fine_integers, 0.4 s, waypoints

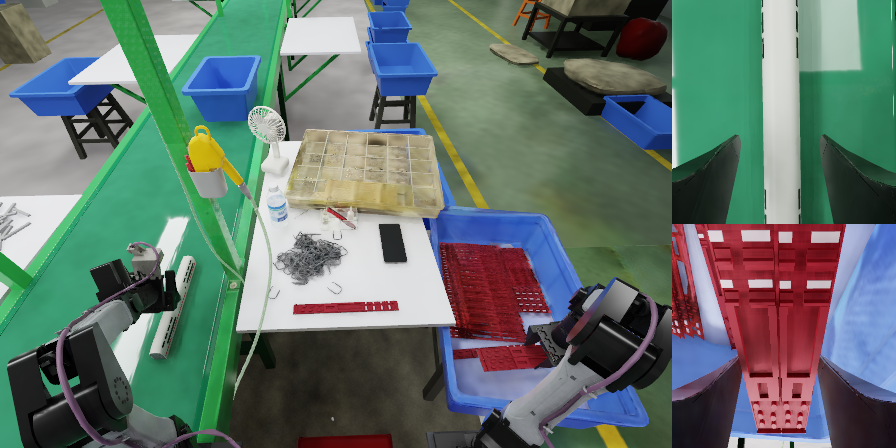R 209 -525 -26, -2 -5 -100, -100 -3 2, 56. L 361 455 65, 75 2 -67, 1 -100 -1, 58. Camera -94 0 816, 69 -1 -73, -3 -100 -1
20875,-52470,-2600,22215,-21470,277,5631,36124,45456,6464,-28535,-52,-12763,5842

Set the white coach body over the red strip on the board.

22852,-53326,3000,22098,-21562,996,1492,35318,45279,3664,-28814,-317,-12402,5923
